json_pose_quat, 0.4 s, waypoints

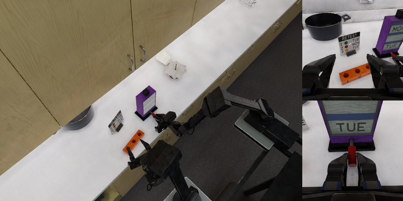R 437 12 38, 92 -3 -38, -2 -100 2, 15. L 347 258 199, 95 -24 -21, -25 -97 1, 65. Camera 29 487 1264, 35 -37 -86, -71 -70 1
{"right": {"position": [0.437, 0.012, 0.038], "rotation": [0.013, 0.831, -0.005, 0.556], "gripper": 0.015}, "left": {"position": [0.347, 0.258, 0.199], "rotation": [0.082, 0.772, -0.093, 0.623], "gripper": 0.065}}

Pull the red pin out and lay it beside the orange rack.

{"right": {"position": [0.415, 0.013, 0.038], "rotation": [0.013, 0.831, -0.004, 0.555], "gripper": 0.005}, "left": {"position": [0.347, 0.258, 0.200]}}
